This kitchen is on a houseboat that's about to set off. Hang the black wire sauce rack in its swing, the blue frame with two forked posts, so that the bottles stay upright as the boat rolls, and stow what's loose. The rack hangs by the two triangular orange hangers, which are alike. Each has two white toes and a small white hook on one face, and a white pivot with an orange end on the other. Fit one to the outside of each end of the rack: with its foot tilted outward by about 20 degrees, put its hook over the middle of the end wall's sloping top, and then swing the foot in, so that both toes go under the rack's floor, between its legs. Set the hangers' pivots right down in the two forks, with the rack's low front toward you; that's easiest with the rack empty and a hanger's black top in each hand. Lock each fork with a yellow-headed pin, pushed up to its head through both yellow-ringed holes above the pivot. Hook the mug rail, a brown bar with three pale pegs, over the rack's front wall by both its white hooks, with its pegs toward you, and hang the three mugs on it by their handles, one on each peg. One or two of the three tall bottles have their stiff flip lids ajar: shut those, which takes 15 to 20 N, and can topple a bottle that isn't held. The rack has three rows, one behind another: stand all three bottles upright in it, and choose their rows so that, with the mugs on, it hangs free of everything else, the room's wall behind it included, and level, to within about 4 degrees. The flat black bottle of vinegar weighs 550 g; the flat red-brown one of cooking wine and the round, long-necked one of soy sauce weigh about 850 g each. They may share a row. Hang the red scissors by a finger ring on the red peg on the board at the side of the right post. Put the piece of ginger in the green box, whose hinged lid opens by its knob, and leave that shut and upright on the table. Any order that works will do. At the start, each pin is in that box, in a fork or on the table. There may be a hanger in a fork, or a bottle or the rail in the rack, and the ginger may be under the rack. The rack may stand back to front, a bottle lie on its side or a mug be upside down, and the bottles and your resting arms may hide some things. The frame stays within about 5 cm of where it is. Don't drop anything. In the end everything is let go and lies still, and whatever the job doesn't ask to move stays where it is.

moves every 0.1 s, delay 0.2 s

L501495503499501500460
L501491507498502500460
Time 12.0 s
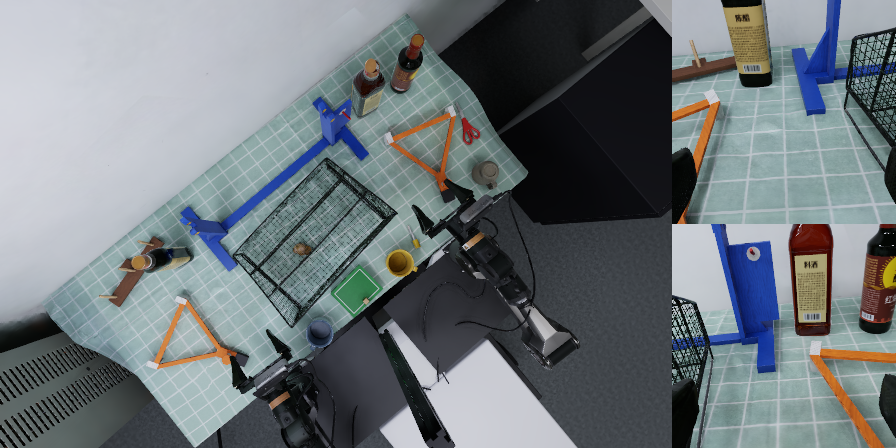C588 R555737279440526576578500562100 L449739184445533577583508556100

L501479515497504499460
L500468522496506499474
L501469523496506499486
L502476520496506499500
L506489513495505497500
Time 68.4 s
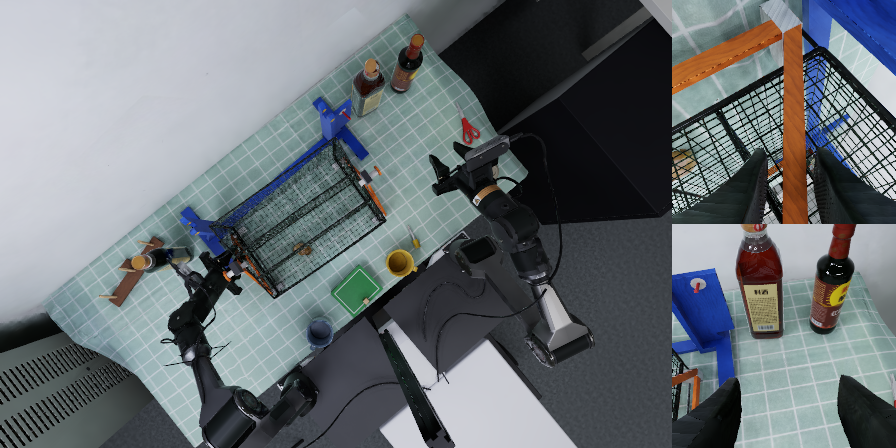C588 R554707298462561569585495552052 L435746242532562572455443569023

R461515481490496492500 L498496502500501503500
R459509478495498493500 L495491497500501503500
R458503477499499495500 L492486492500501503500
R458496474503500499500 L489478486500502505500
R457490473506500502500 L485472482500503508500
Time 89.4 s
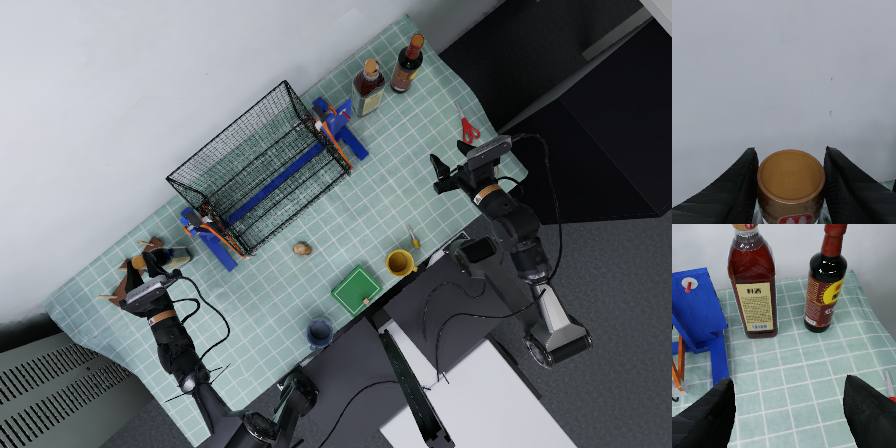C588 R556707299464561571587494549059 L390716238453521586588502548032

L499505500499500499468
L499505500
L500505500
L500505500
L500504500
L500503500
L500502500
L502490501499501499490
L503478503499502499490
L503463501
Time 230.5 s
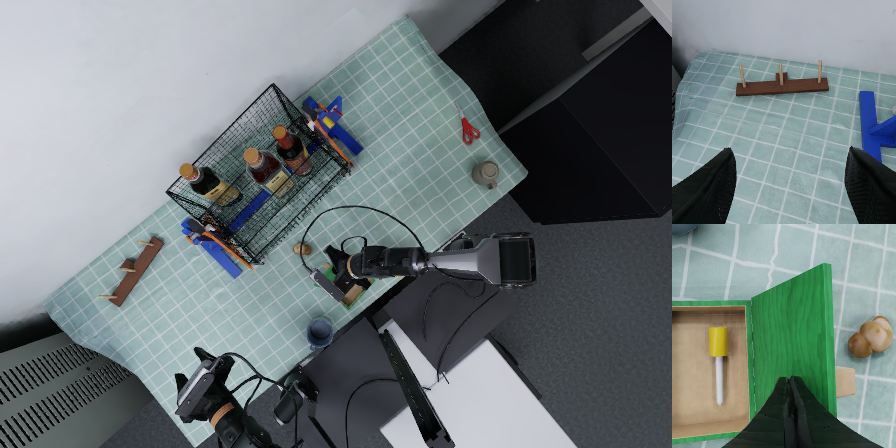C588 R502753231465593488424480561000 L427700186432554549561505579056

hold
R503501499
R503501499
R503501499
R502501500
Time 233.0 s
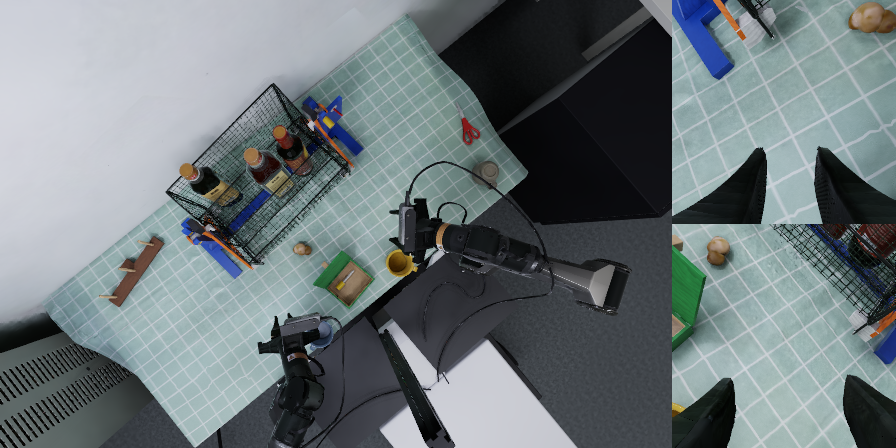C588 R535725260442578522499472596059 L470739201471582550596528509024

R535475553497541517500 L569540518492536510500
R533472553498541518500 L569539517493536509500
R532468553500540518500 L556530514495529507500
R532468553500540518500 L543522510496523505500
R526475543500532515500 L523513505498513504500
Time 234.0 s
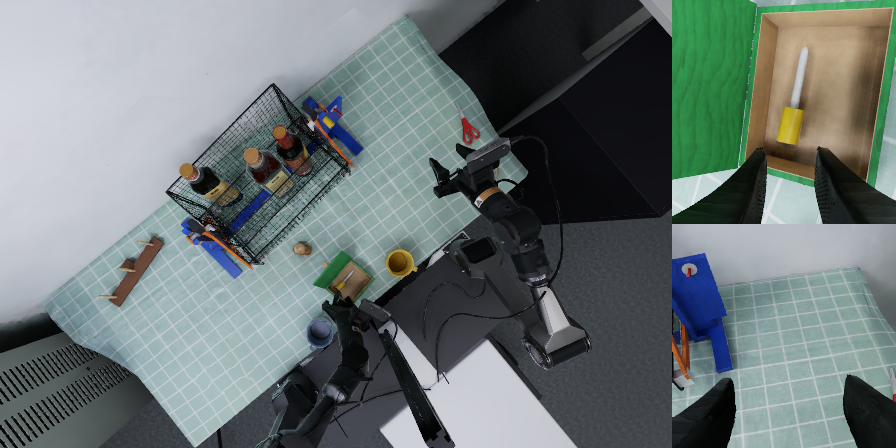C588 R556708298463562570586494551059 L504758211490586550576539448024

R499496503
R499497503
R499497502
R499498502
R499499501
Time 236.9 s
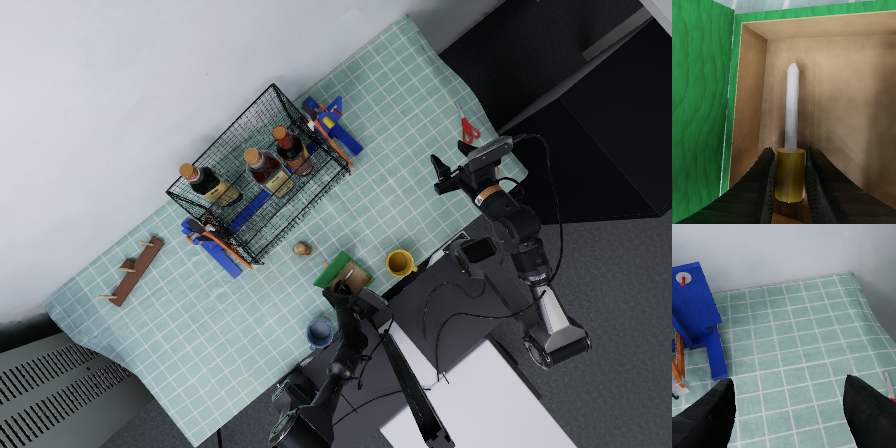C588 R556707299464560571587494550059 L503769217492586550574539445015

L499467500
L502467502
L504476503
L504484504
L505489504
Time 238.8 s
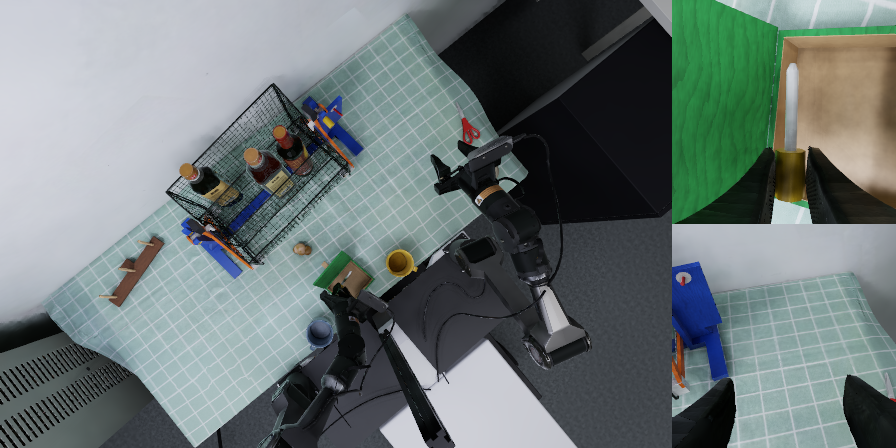C588 R556707299464560571587494550059 L502758217491586550575539447015

L476475475489477484490
L471469466485470479490
L471466460483468476490
L472466461483469475490
L474466463484470475490
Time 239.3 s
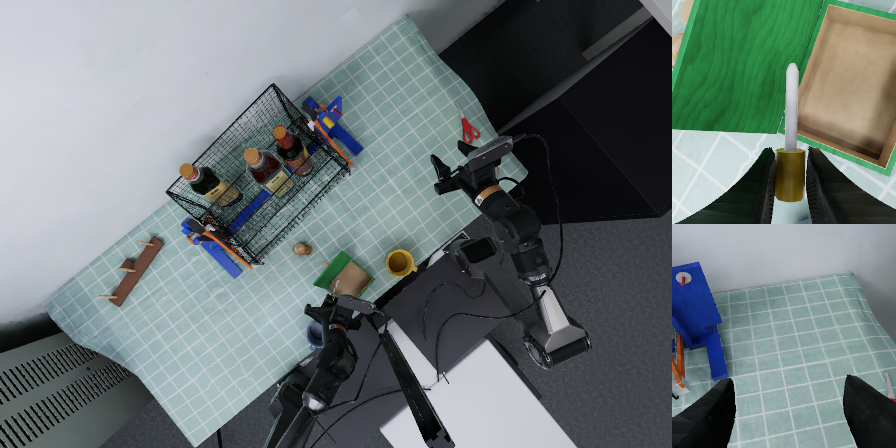C588 R556707299464560571587494550059 L495748209496592539593518468015

L475471480491475477490
L475475495497479479490
L472480511504483481490
L469481521508484483490
L464480529512482482490
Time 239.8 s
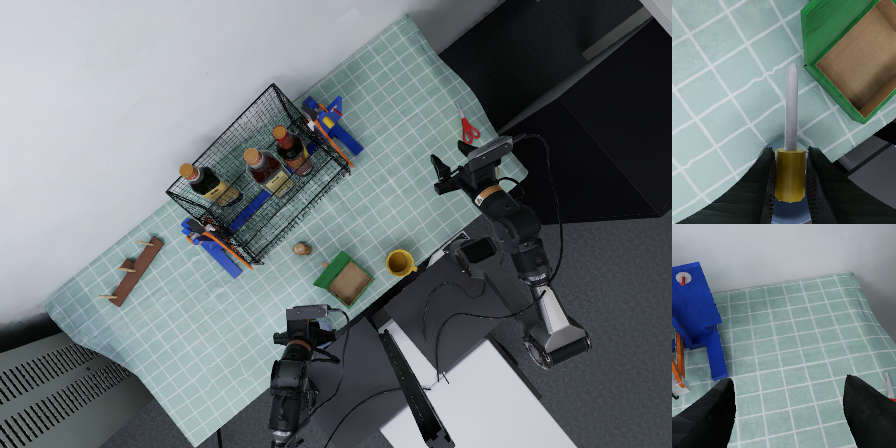C588 R556707299464560571587494550059 L481734201516595527597480512015

L459479534513480481490
L452476539515477478490
L447475543516475476490
L443472545517474475490
L441471546518473474490
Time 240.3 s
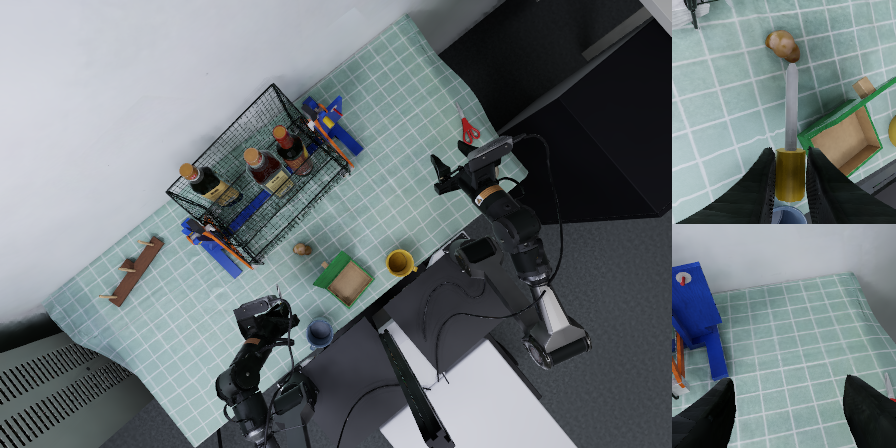C588 R556707299464560571587494550059 L465726212527583548583454532015

L443472543517474476490
L446475540515476478490
L456483533510483485490
L464490527507489490490
L475497518503494495490
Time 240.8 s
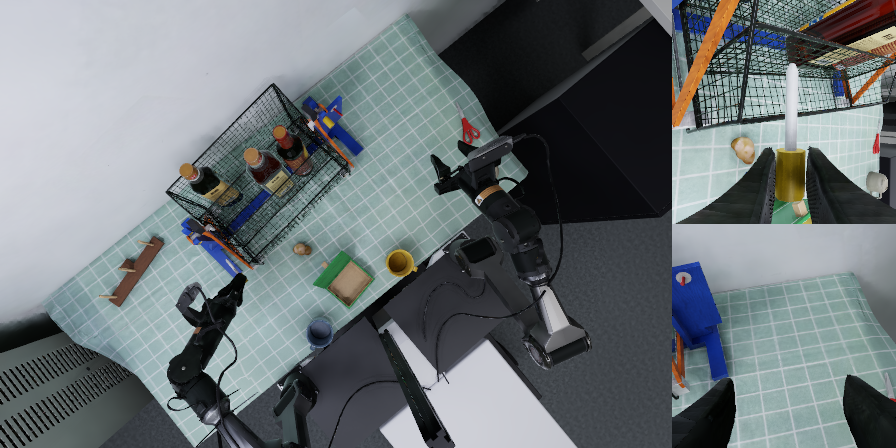C588 R556707299464560571587494550059 L443716228528561574549424543015

L481500512502497498490
L487502507
L491502504
L492502502
L493502502
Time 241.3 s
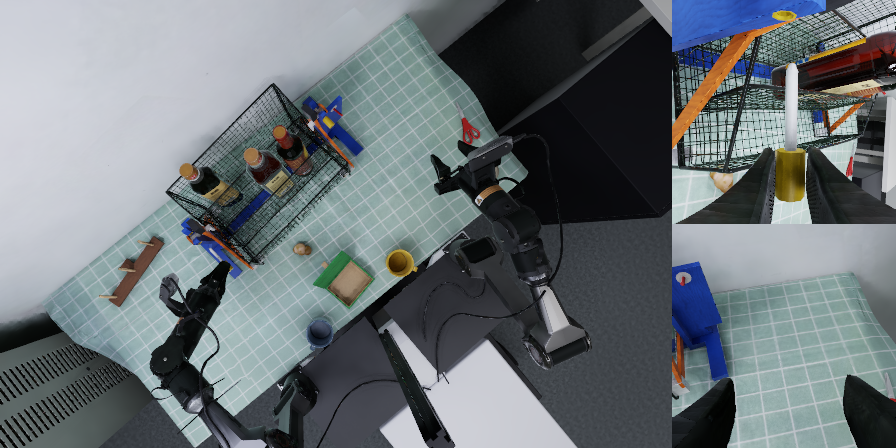C588 R556707299464560571587494550059 L437714234527556578542420543015

L493502502
L493503502
L494502501
L496501501
L498501500
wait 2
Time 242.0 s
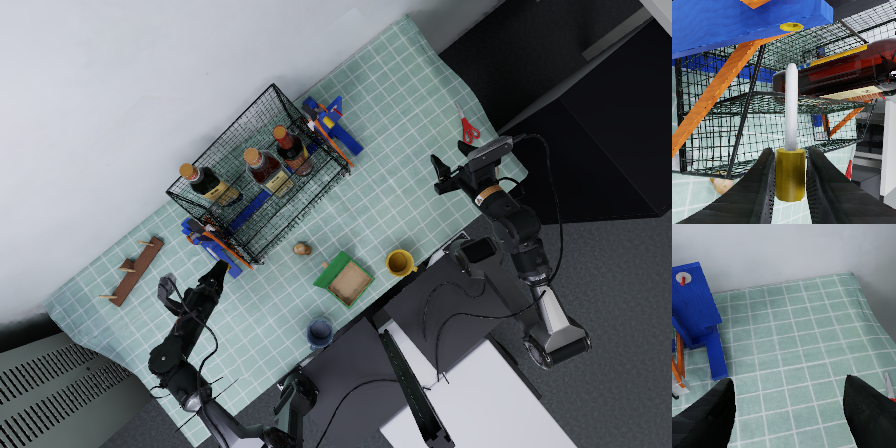C588 R556707299464560571587494550059 L435715234527556579541419543015

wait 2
L498501501499500501490
L496501503499500502490
L494501505499500503490
L494501505499500504490
L495502505499501503490
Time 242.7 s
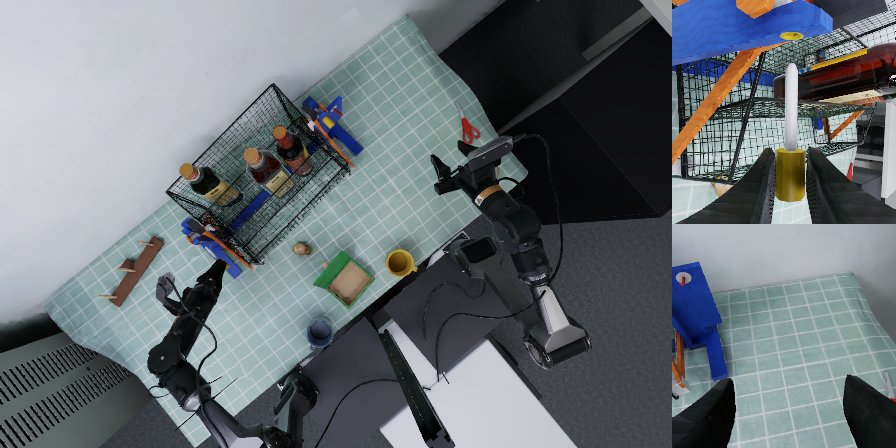C588 R556707299464560571587494550059 L434714235526555579541420543015

L497502505
L499501504
L500501504
L501501502
L501501501
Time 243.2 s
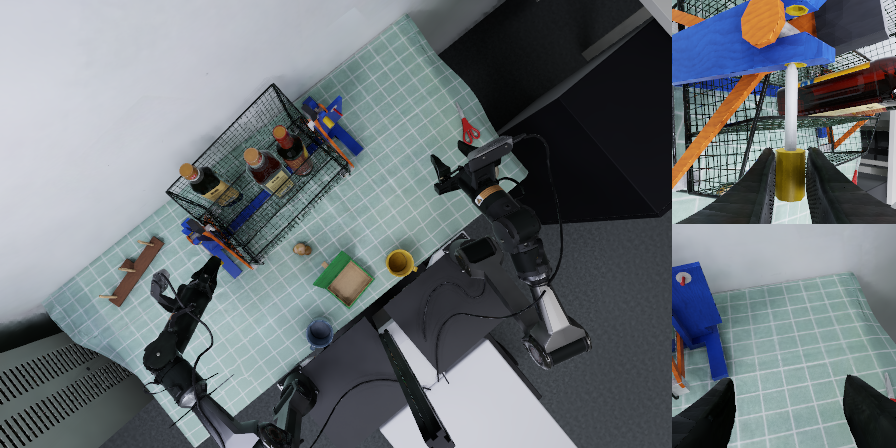C588 R556707299464560571587494550059 L431715237524556579543421543015

hold
hold
L502501500
L502501500
hold
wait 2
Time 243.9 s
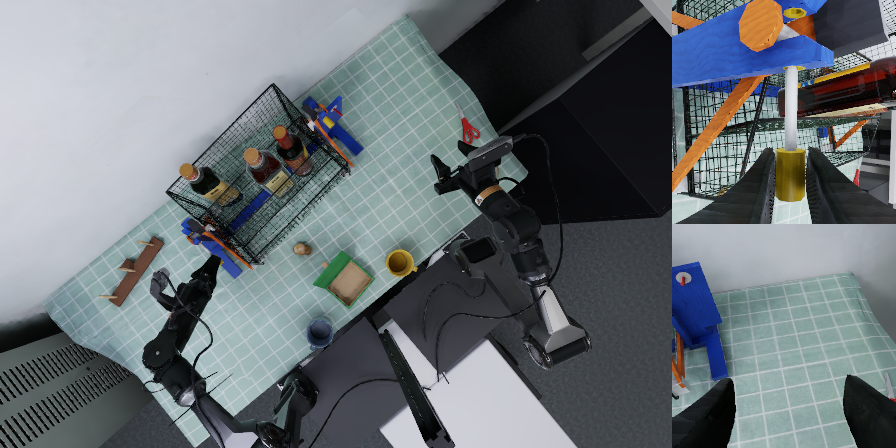C588 R556707299464560571587494550059 L431715237524556579544421543015

hold
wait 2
L501500501500499500507
L501499503
L499499504
L497499505
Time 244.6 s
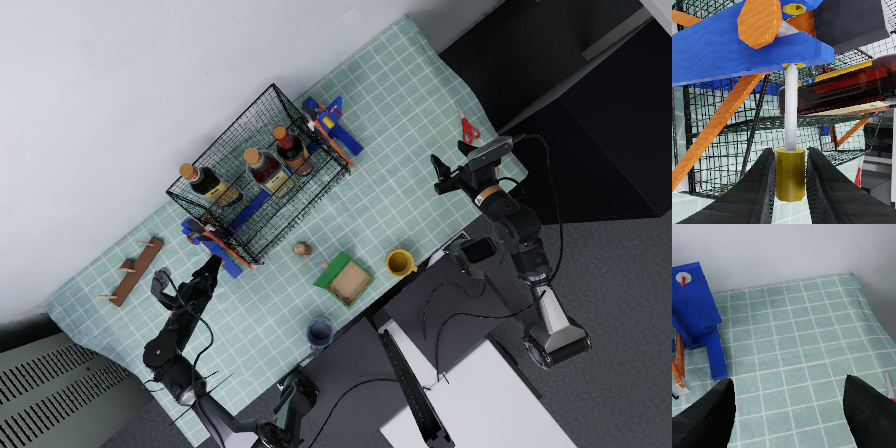C588 R556707299464560571587494550059 L432715237524557578544421543015

L496500505
L496500505
L496500506
L496500506
L497501505
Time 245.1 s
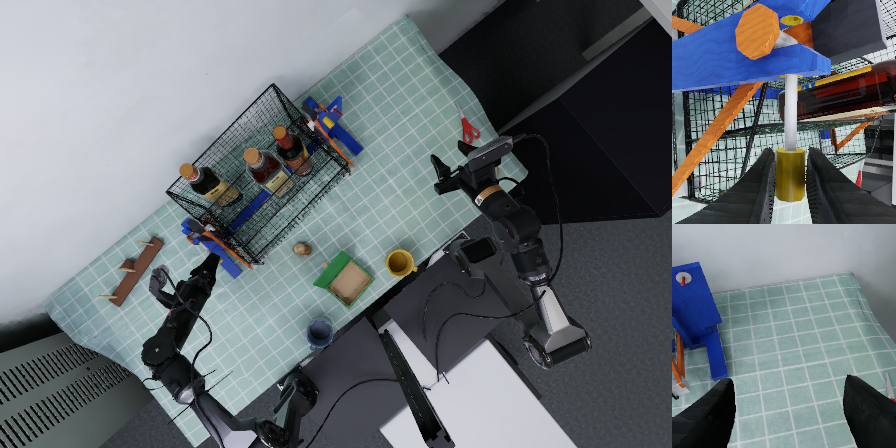C588 R556707299464560571587494550059 L430714239524557579544422544015

L497500505
L498500505
L498501505
L498501504
L498500504
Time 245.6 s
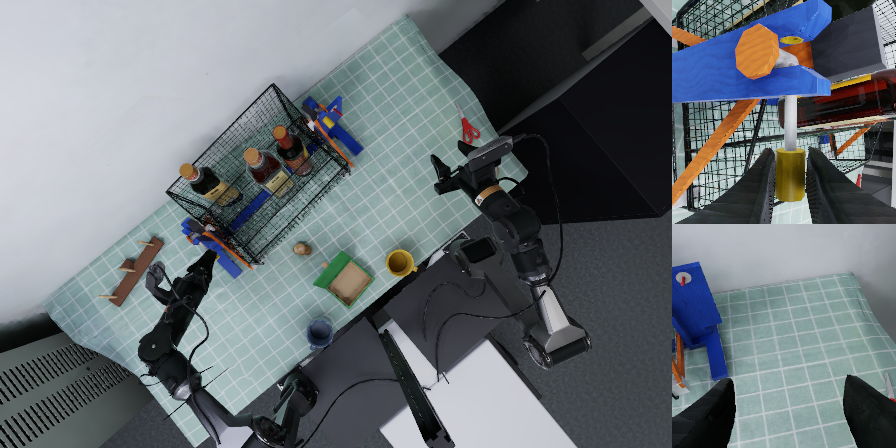C588 R556707299464560571587494550059 L429714240523557579544422544015

L498501505
L498501505
L498500504
L498501504
L498501504
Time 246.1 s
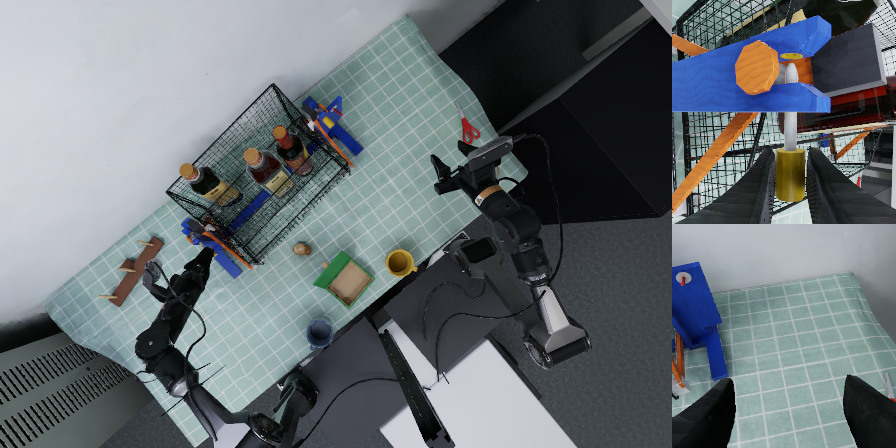C588 R556707299464560571587494550059 L427714242523557579544422544015

L498501504
L498501504
L498501504
L498501505
L497501506
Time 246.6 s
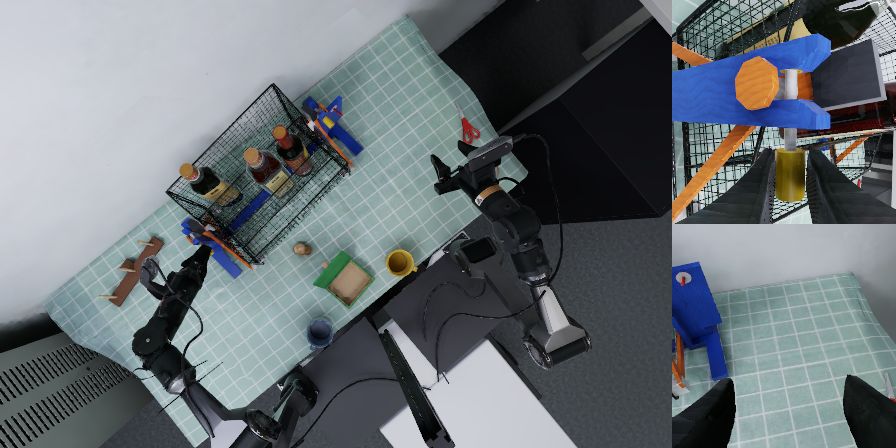C588 R556707299464560571587494550059 L426714243523557579544422544015

L496501507
L495501508
L494501508
L495501508
L495501508
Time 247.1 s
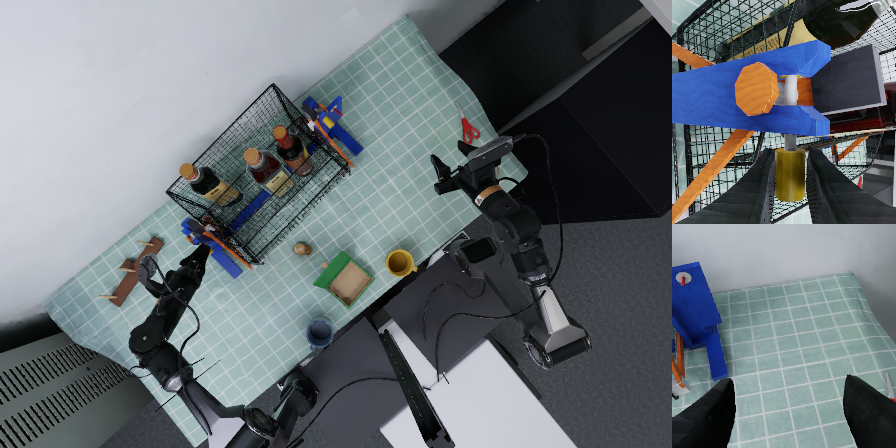C588 R556707299464560571587494550059 L425714244524558578545422544015

L495501508
L495501509
L495501509
L494501509
L494501510
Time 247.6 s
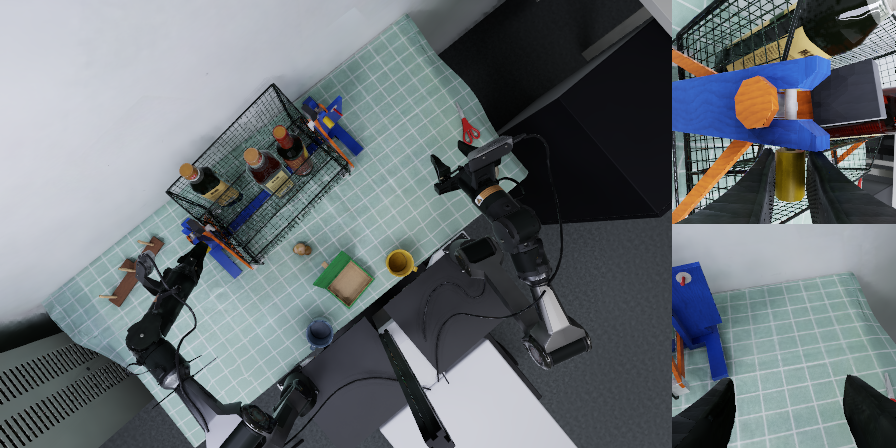C588 R556707299464560571587494550059 L424714245525558578545422544015

L493501510
L493501511502498500500
L492501511502497500500
L492501511502497500500
L492501511502497499500
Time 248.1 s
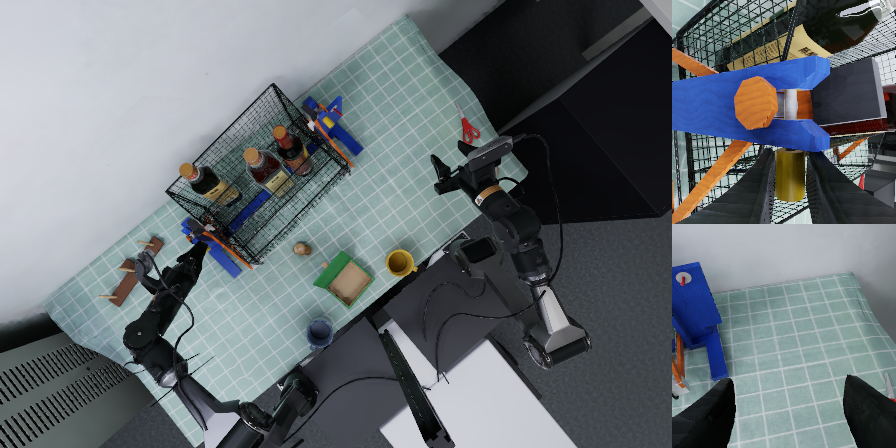C588 R556707299464560571587494550059 L423714245526559577546423544015

L492501511502497500500
L492501511502496500500
L491501512502496500500
L492501512502496500500
L492501512502496500500
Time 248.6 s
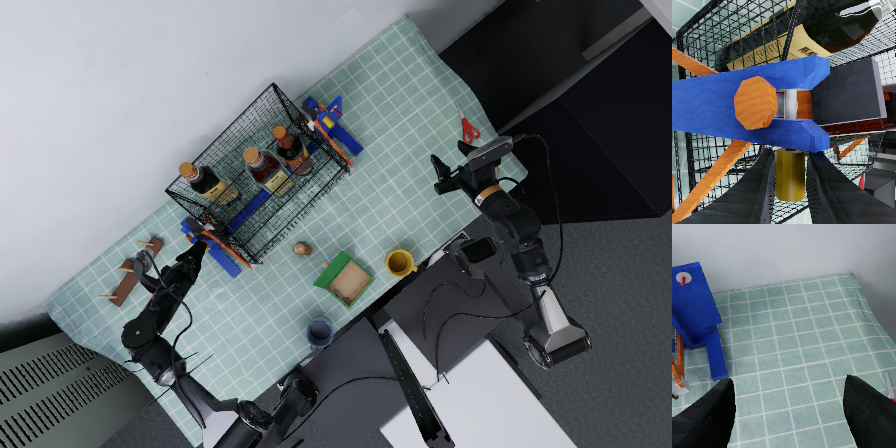C588 R556707299464560571587494550059 L423714245527559576546423543015

L491501512502496500500
L491501512503496500500
L500500500500500500500
hold
hold
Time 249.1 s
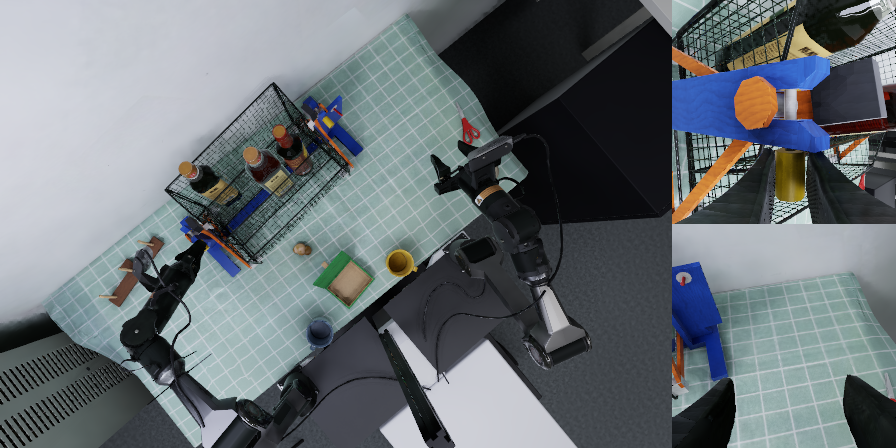C588 R556707299464560571587494549059 L423714246527559576546423543015

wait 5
L499500501500500500514
L499500501500500500506
L500500500
L501499498
L502499496
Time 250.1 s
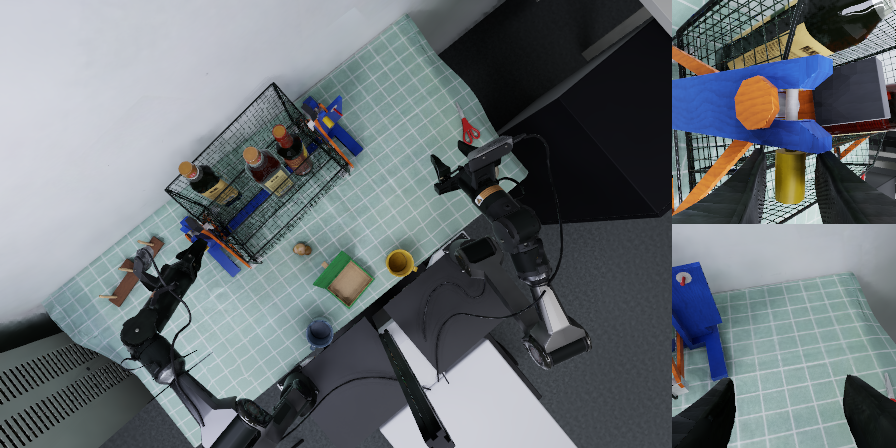C588 R556707299464560571587494549059 L423715246527559576546423544022

L504499494
L504498495
L504497496
L503496497501501500495
L503497496501501500495
